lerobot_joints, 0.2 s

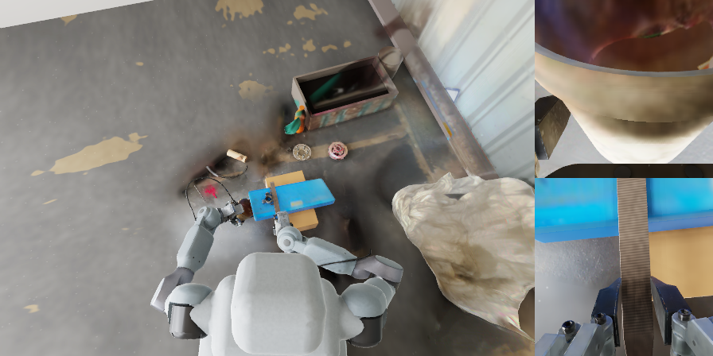R joints -40 61 -40 106 89 -29 69, 372 -25 162, 41 8 -91, 22 -98 1, 24. L joints 58 -64 -9 -76 24 20 46, 459 180 53, 35 -36 -87, -88 -45 -16, 94. Camera 21 14 1561, 39 2 -92, 3 -100 -1
{"right_j1.pos": -39.9, "right_j2.pos": 60.8, "right_j3.pos": -39.9, "right_j4.pos": 106.1, "right_j5.pos": 88.9, "right_j6.pos": -29.1, "right_j7.pos": 69.2, "right_grip.pos": 24, "left_j1.pos": 57.5, "left_j2.pos": -63.9, "left_j3.pos": -9.2, "left_j4.pos": -75.6, "left_j5.pos": 23.6, "left_j6.pos": 20.1, "left_j7.pos": 45.8, "left_grip.pos": 93}

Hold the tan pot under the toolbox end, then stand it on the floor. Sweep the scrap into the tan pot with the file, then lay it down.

{"right_j1.pos": -39.7, "right_j2.pos": 62.5, "right_j3.pos": -40.5, "right_j4.pos": 105.5, "right_j5.pos": 88.9, "right_j6.pos": -29.5, "right_j7.pos": 70.2, "right_grip.pos": 0, "left_j1.pos": 57.5, "left_j2.pos": -63.9, "left_j3.pos": -9.2, "left_j4.pos": -75.6, "left_j5.pos": 23.6, "left_j6.pos": 20.1, "left_j7.pos": 45.8, "left_grip.pos": 52}
